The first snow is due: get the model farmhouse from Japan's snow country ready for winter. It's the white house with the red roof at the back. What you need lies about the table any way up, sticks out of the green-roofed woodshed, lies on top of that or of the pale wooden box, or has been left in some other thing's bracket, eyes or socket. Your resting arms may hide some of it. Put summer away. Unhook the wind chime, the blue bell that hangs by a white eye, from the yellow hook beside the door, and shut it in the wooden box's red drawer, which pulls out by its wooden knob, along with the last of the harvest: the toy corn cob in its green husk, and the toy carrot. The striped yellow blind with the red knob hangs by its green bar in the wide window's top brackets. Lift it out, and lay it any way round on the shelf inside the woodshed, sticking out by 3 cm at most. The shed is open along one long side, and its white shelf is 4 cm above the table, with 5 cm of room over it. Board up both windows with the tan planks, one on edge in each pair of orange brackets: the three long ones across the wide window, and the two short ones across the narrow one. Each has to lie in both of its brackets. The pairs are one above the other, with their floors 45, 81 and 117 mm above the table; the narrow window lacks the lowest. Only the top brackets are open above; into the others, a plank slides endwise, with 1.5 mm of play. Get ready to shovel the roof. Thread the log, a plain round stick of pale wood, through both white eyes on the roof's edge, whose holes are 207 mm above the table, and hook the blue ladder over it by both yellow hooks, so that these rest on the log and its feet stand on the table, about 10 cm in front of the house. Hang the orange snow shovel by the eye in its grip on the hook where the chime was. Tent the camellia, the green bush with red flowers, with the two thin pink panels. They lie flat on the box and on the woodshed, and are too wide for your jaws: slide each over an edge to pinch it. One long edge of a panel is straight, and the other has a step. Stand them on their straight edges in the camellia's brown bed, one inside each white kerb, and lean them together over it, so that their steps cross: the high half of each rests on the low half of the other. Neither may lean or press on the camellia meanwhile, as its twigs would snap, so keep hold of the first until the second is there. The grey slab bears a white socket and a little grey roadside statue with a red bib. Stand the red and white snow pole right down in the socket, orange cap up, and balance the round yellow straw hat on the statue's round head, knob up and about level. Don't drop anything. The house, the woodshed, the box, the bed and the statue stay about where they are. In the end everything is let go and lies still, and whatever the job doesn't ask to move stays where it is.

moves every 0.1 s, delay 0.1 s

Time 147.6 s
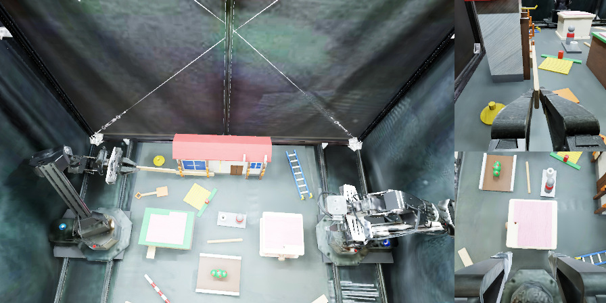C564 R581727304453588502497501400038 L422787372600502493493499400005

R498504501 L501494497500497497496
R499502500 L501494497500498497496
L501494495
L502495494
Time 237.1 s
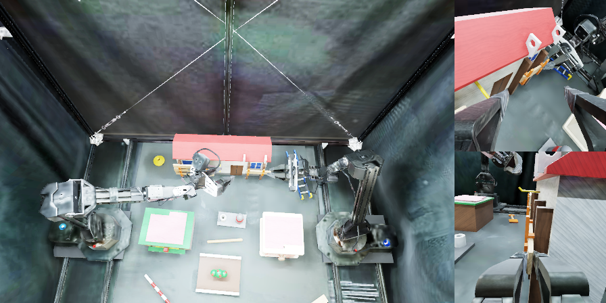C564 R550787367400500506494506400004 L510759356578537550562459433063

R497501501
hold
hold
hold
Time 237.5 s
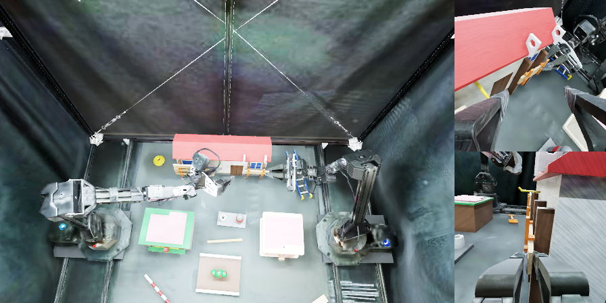C564 R549787367400500506494506400004 L510759356578537550562459433063

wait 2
R500501500500501500514
R500500500500501500513
R509500499500500500509
R517500498
R525497496500500499500
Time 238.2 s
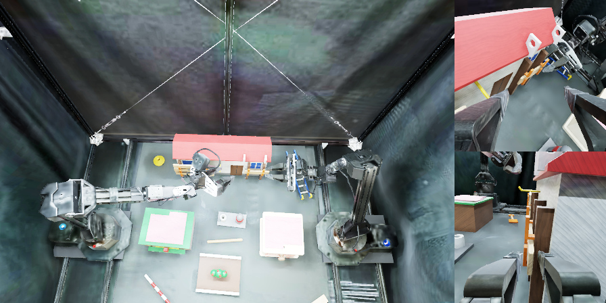C564 R551787367400500506494506400015 L510759356578537550562459433063

R529494494501500498500
R515481480504496493500
R501471470507493488500
R486470455510492482500
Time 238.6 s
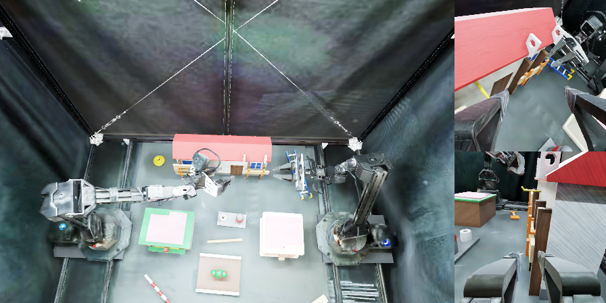C564 R557782363400507503497510401015 L510759356578537550562459433063

R479473446512493479500
R471481442511496480500
R467488442510498482500
R468493443508500485540
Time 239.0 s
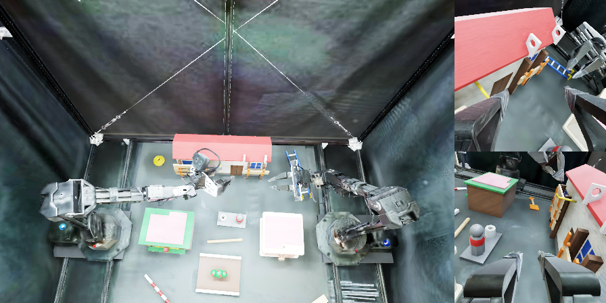C564 R547774345405531500507522403015 L510759356578537550562459433063

R471495443505501488540
R480496443504501491527
R488496442503501492508
R500496442502501493500
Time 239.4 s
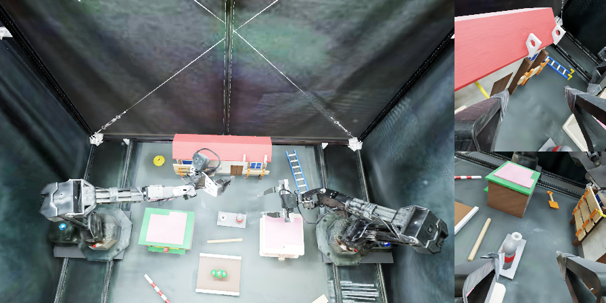C564 R538771324409542502511527404056 L510759356578537550562459433063

R507496442501501493500
R512498451501500494500
R513501460501499495500
R519508458501496491500
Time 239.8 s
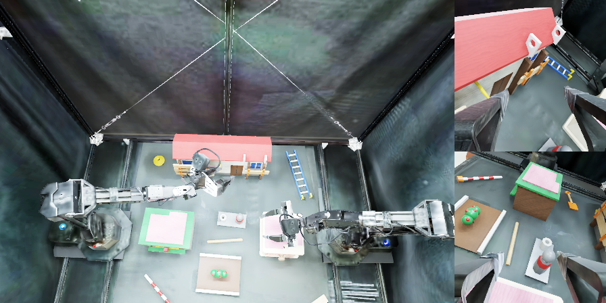C564 R541769305412547501513528405056 L510759356578537550562459433063

R524512449502493488500
R530520440500490482500
R531525439500489480500
R530525445501491478500
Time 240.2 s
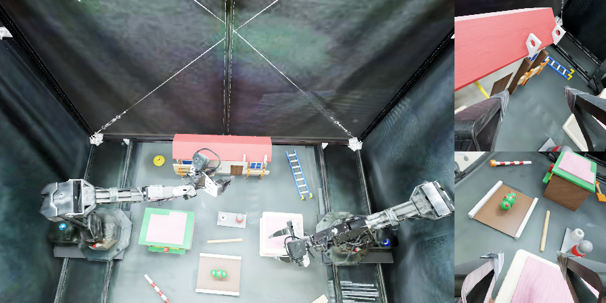C564 R550775286422562493528525407056 L510759356578537550562459433063

R531527447502492476500
R533528448503493474500
R536529450504495473500
R539528453505496473500
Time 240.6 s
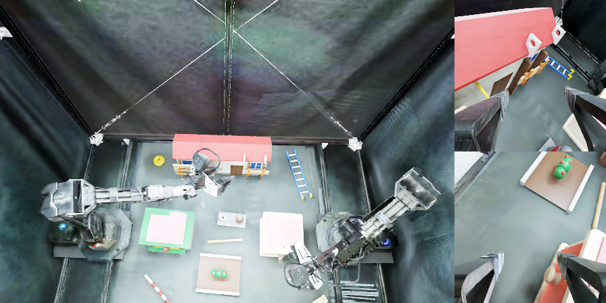C564 R561784271442581489541517410056 L510759356578537550562459433063

R542527454505497473500
R545526457506498473500
R548525458507499473500
R544520464507499477500
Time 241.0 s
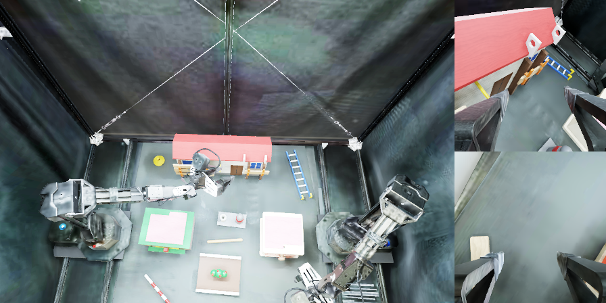C564 R578796254477597495547506412056 L510759356578537550562459433063

R539517470506499480500
R528511478504499486500
R520507484503499490500
R510503491502499495500
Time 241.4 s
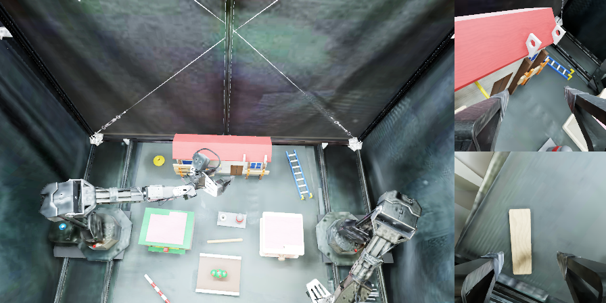C564 R590801246497600500547502412056 L510759356578537550562459433063

R504500495
R500499497
R499499496
R499498497
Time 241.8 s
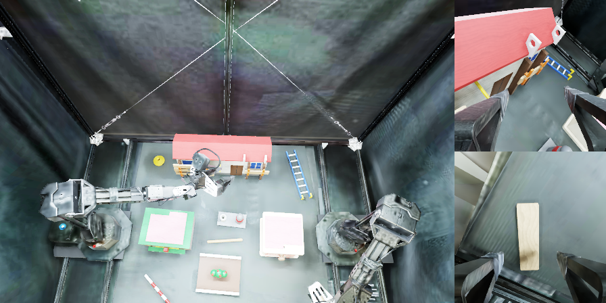C564 R591801246499600502547502412056 L510759356578537550562459433063

R499498496
hold
hold
hold
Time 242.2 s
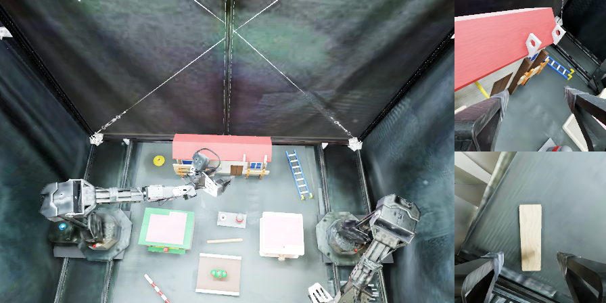C564 R591801245499600501548502412056 L510759356578537550562459433063

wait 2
R499509500501500501500
R500518500503500502500
R500521500503500501500
R502521502
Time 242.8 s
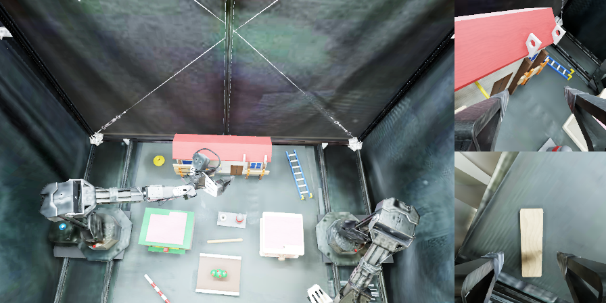C564 R590805244497600503549504413056 L510759356578537550562459433063

R501518504
R502516505
R502513506
R502510506
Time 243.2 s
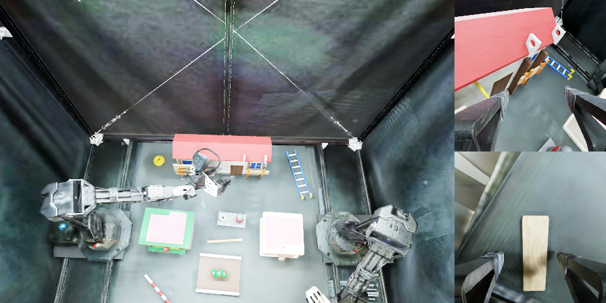C564 R590809243497600503549504413056 L510759356578537550562459433063

R502506506502501500495
R502504506502501500495
R503504507502501500490
R502504508502501500490
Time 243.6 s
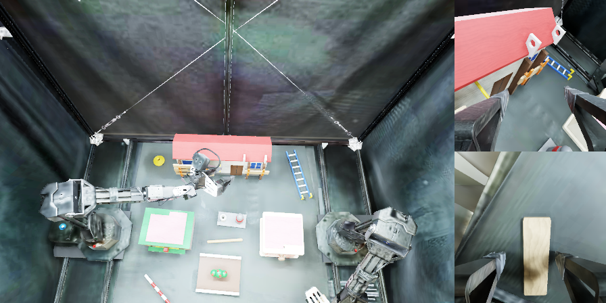C564 R590810243496600503549505413049 L510759356578537550562459433063

R502503508502501500490
R501503507502501499490
R501503507501501499490
R502503507501501499490
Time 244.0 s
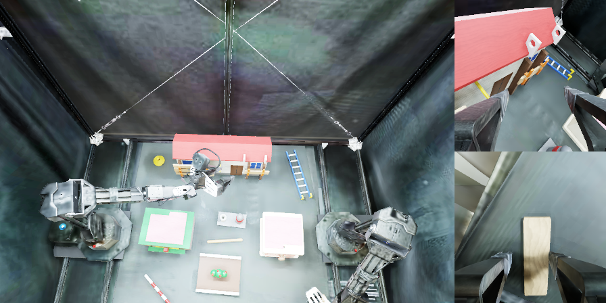C564 R590810243496600503549505413035 L510759356578537550562459433063

R501503507502501499490
R500502506502501499490
R501503505501501499490
R502503504501501499490
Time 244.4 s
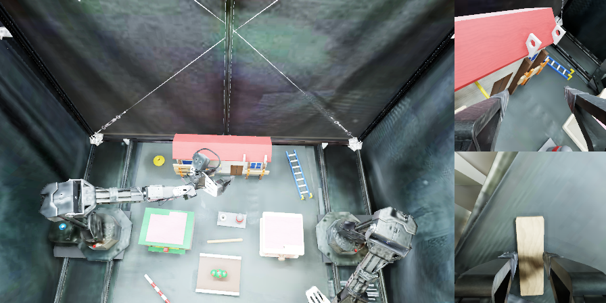C564 R590810243496600503549505413025 L510759356578537550562459433063

R502502504501501499495
R501502504501501499495
R502502504501501499495
R501502504501501499505
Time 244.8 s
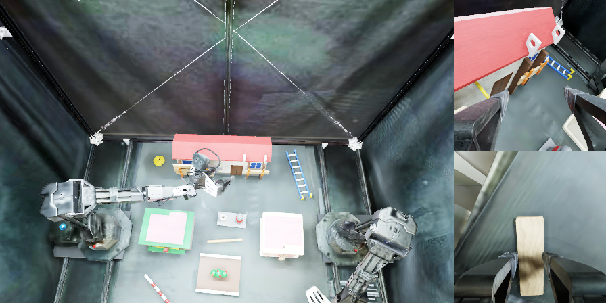C564 R590810243496600503549505413025 L510759356578537550562459433063

R501502504
R501502504
R501502504
R501502504
R501502504
R501502503
R501502504
R502503504
R502503504
R502502504
R501502504
R501502504
R501496503 L502498490496498496495
R502489504 L504496481492496493495
R501478503 L509493463485493490490
R499468499 L512491449480491489490
R488462501495502502500 L514487442476490489490
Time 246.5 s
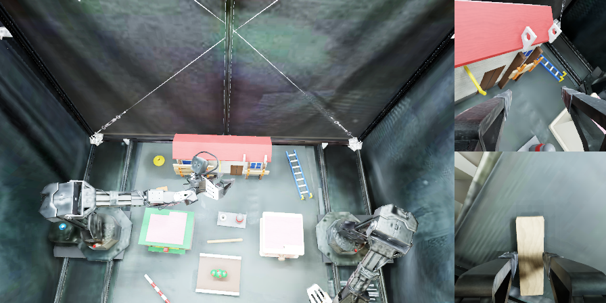C564 R592806247498600508549508413025 L512758348577538552563444447052

R477460504493503504500 L514485441473490490490
R461459514491506507500 L512488450475492493490
R451459520490508508500 L510490458479494496490
R445458524489509510500 L508494469485496498492
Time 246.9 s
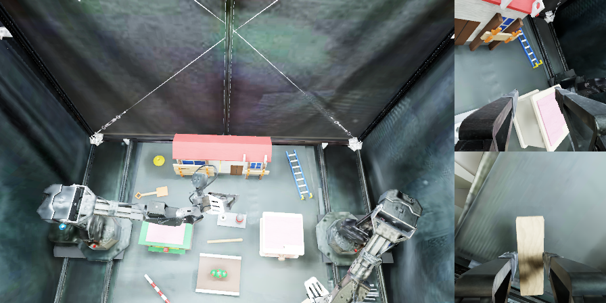C564 R582794252494600501544504410025 L516754330575546548562426473038

R444458526490509511500 L506496477489498499500
R444458526491509512500 L505497484494500500500
R443458526493509513500 L503498491
R444458531494509515500 L502498495
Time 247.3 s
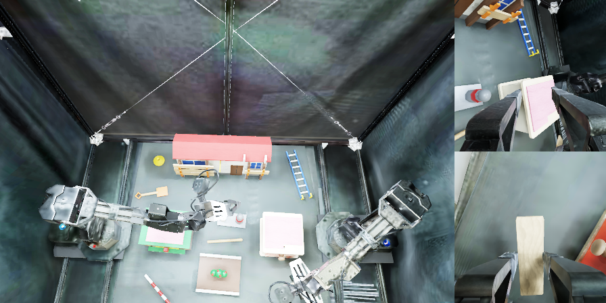C564 R564783263482598495534501406025 L517753325574550546562424483033

R446459535495509516500 L502499495
R451463543497510517500 L502499495
R456466549498510517500 L502499495
R463471556500510517500 L502498496
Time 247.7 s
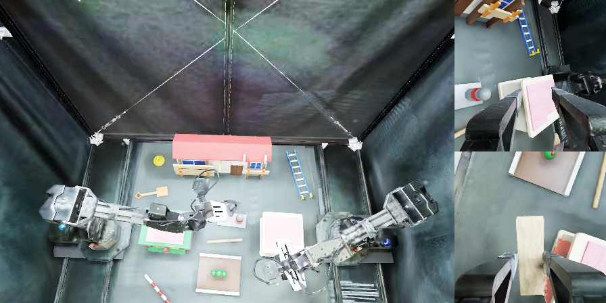C564 R549773278466594495523504403025 L517753325574550545562424483033

R469476562501510517500 L502499498
R474480565503511517500
R479485566504511515500
R480486566506510515500
